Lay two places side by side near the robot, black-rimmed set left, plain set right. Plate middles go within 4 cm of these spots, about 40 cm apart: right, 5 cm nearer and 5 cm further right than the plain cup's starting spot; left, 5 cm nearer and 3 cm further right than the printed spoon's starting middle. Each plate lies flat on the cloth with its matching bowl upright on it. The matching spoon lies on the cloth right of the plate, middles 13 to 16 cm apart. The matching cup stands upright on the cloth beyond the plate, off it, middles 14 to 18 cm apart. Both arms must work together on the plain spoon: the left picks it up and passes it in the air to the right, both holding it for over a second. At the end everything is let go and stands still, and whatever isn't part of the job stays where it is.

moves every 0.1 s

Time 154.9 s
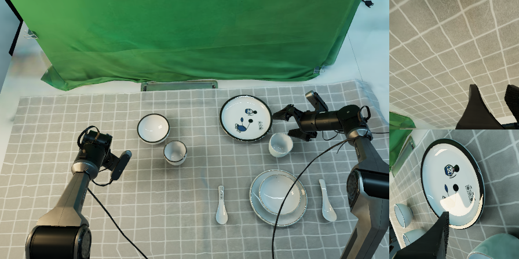C564 R564728368437572529566570472093 L416717330467593514457498410035

hold
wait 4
R500500500500500500460
R500500500500500500460
R499500500500500500460
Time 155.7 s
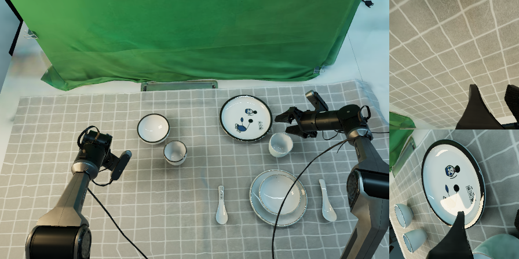C564 R564727368437572530566570472060 L416717330467593514457498410035

R500500500500500500462
R500500500500500500474
R500500500500500500490
hold
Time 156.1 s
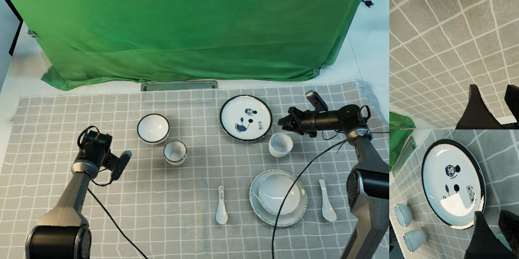C564 R564727368437572529566570472022 L416717330467593514457498410035

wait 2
R496507502
R492514505
R488519507
R487523507
R488522506
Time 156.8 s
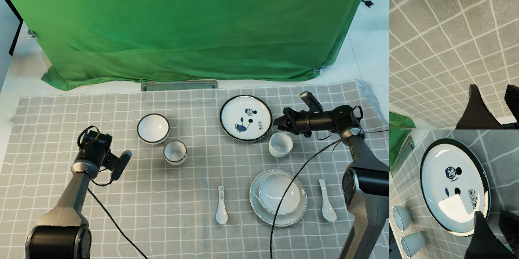C564 R560731370437572530566570473022 L416717330467593514457498410035

R492516504
R494512504
R494511504
R493511504
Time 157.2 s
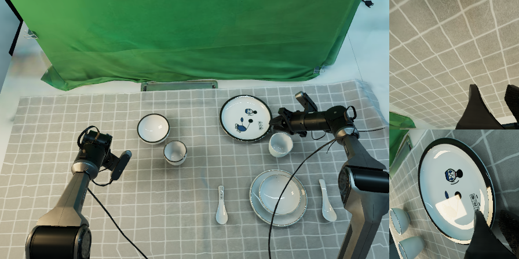C564 R558734371437572530566570473022 L416717330467593514457498410035

R493511503
R493511502
R493511502
R494510502
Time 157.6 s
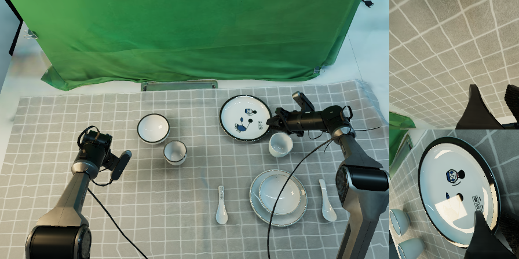C564 R556735372437571530566570473022 L416717330467593514457498410035

R496510501
R496510500
R497510499497500501500
R498510498497500501500
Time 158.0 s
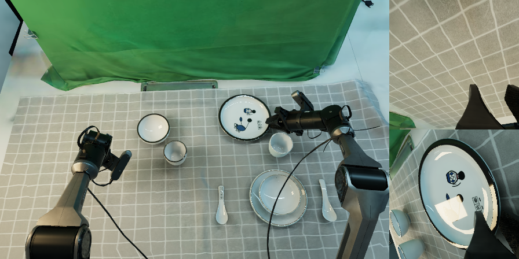C564 R555735373437571531566570474022 L416717330467593514457498410035

R498510498497500501500
R498510498497501501500
R499510498
R499509497
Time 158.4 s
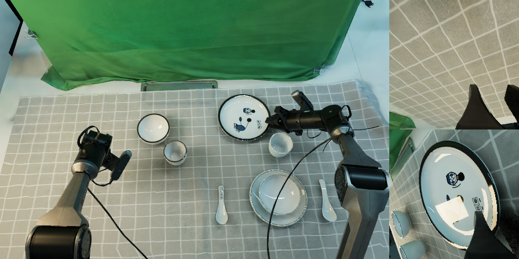C564 R555735374436571531565571473022 L416717330467593514457498410035

R499508497
R499508496
R499507497
R501502498
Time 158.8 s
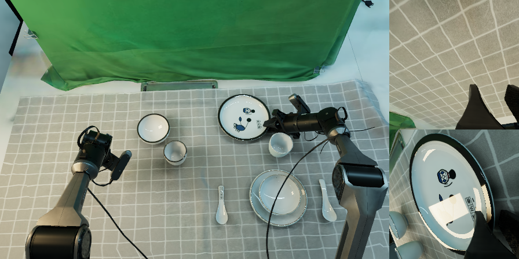C564 R554739372436572528565570470022 L416717330467593514457498410035

R502492501
R503491502
R503491501
R503493501
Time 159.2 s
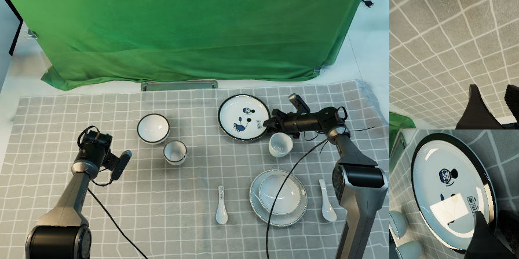C564 R554738372436571529565570471022 L416717330467593514457498410035

R502495501
R502498500
hold
hold
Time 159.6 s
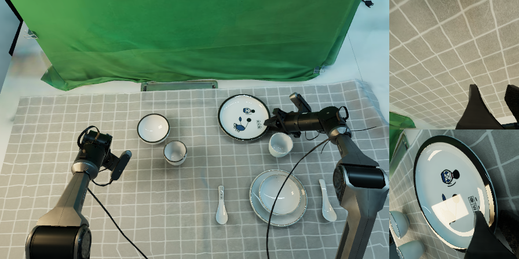C564 R554737373436571530565570471022 L416717330467593514457498410035

hold
hold
hold
R500500500500499500478
R500500500500499500478
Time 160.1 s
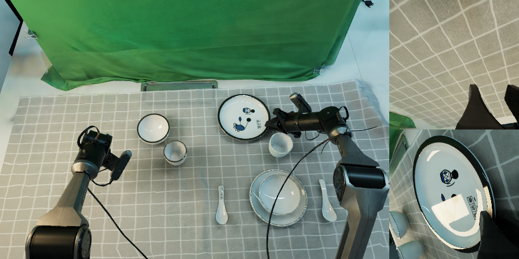C564 R554738372437571529565570471009 L416717330467593514457498410035

R500500500500499500491
R499500500500500500492
R499500500500500500492
hold
R500495500
R499490500
R499480500
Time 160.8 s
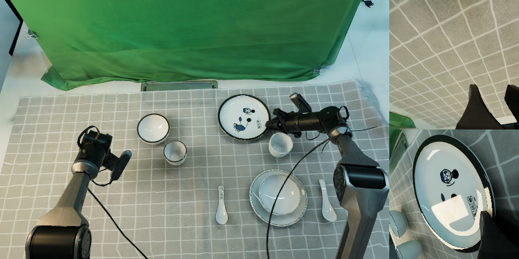C564 R555737372437572529566569472009 L416717330467593514457498410035

R499472500
R499465501
R498459502
R498466504
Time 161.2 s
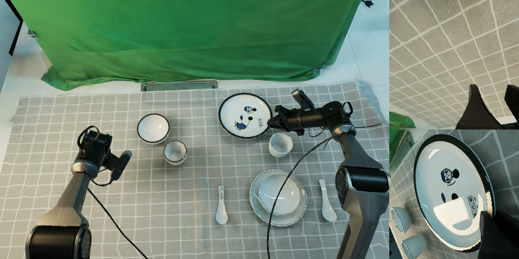C564 R555732371438573527567568471009 L416717330467593514457498410035

R498476504
R498485504
R498489504
R498489504
R498489504
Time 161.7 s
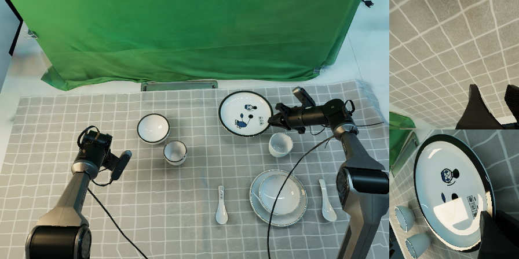C564 R555728371437573527567568471009 L416717330467593514457498410035

R498489504
R499491503
R499494502
R499497501
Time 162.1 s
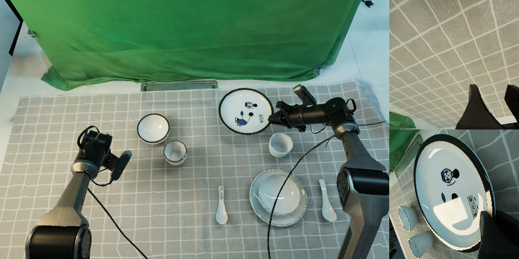C564 R555726372437572529567569472009 L416717330467593514457498410035

hold
hold
hold
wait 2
R497493497500499500492
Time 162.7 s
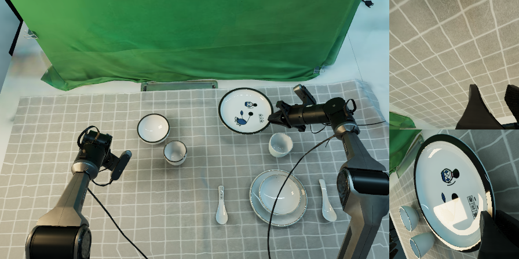C564 R554726372437572529566569472009 L416717330467593514457498410035

R495485495500498500492
R490475490500497500492
R486468485500495499492
R480472478500493498492
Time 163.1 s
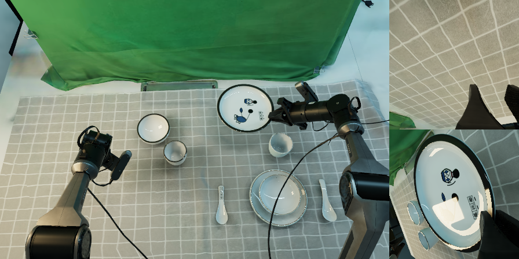C564 R552716370435571529566571473009 L416717330467593514457498410035

R475478473499491498492
R470488468499490498492
R469497465498490499492
R469504464498489498492
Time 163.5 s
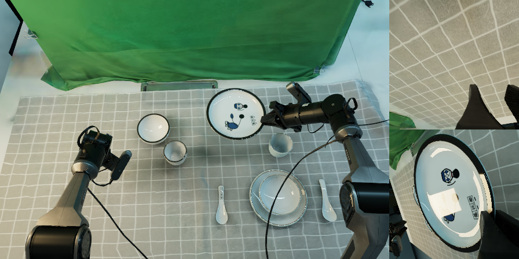C564 R543710361433571523568571480009 L416717330467593514457498410035

R469506464498489498492
R469506465499489498492
R469507465499489499492
R469507466500489499492
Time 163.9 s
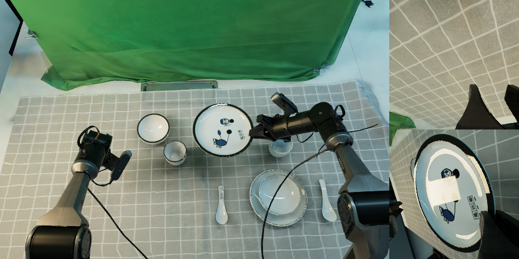C564 R533710349431572513570570487009 L416717330467593514457498410035

R469507467500490499492
R469506468501490499492
R469506468501491499492
R469506468500491499492
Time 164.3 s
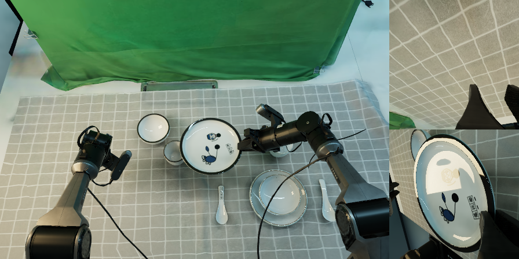C564 R524710338431572506572570495009 L416717330467593514457498410035

R469506468500491499492
R469506467500490499492
R469506467500490499492
R469507467500490499492
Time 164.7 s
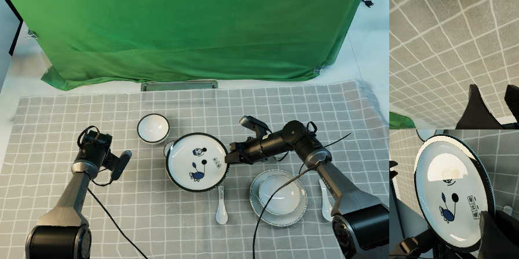C564 R514710327430572498572570503009 L416717330467593514457498410035

R469508467500490500492
R470511467500491500492
R470513467500491499492
R472520469501491499492
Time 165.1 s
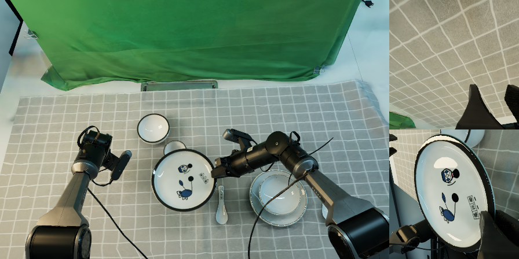C564 R504711316431571490571570511009 L416717330467593514457498410035

R474525472501492499492
R479534477501493499492
R484542482500495499492
R490547488499496498492
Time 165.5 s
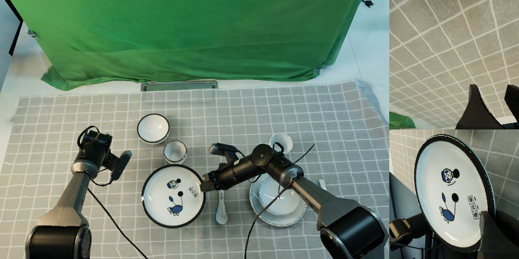C564 R497719309431571486569571517009 L416717330467593514457498410035

R494545492499498498492
R496539493
R498528494
R500524495
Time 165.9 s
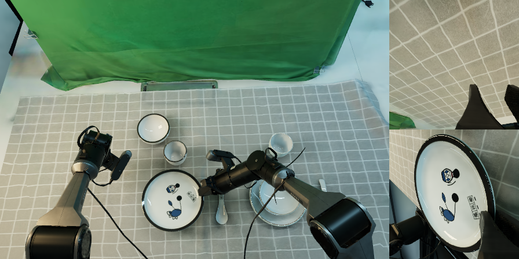C564 R495728309431571486569570517009 L416717330467593514457498410035

R501523495499498498492
R502524494499498498492
R503523493499498498492
R503522493499498498492
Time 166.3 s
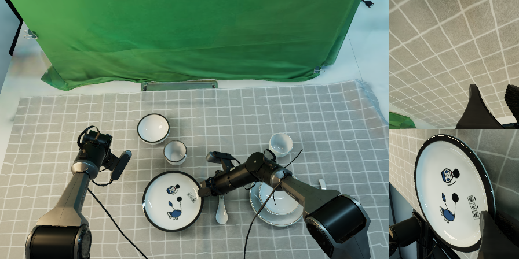C564 R495731309431571487569571518009 L416717330467593514457498410035

R502520493499498498492
R502520493498498498492
R503520493498498497492
R503517493498498497492
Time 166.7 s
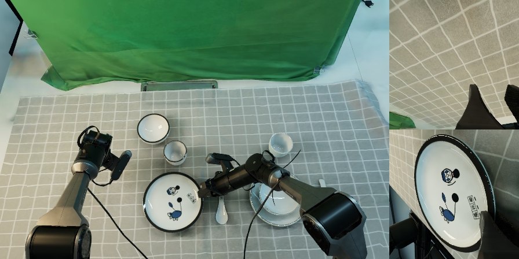C564 R495734309431571486569571518009 L416717330467593514457498410035

R503514492498498498492
R502512492498498498492
R502512492498498498492
R502512492498498498492
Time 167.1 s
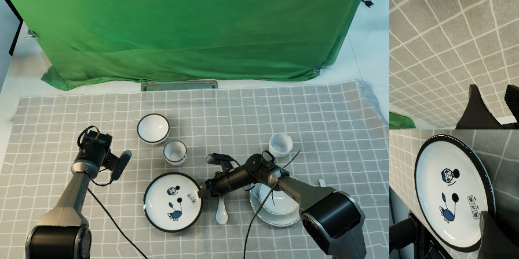C564 R495735309431571486569570518009 L416717330467593514457498410035

R502511492498498498492
R502509493
R502506496
R501503498
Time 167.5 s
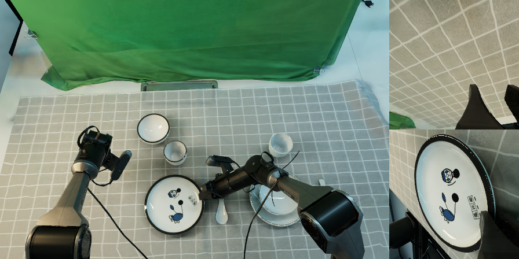C564 R496737308432571485569570517009 L416717330467593514457498410035

R501502498
R501502498
R501502499
R500502499
R500502499
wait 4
R501500499500500499521 L507500504501499498494
R501498499500500499521 L514501507502499495494
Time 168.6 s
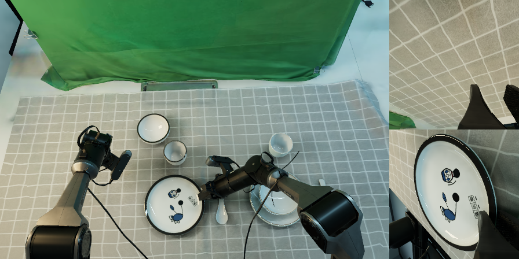C564 R496737307432571484569570518020 L416717330467594514457498410031

R502492500500500499516 L524502512503498492500
R504485502 L532502515504498489500
R507476502 L537503517505497487500
R508468503 L538502518505497487500
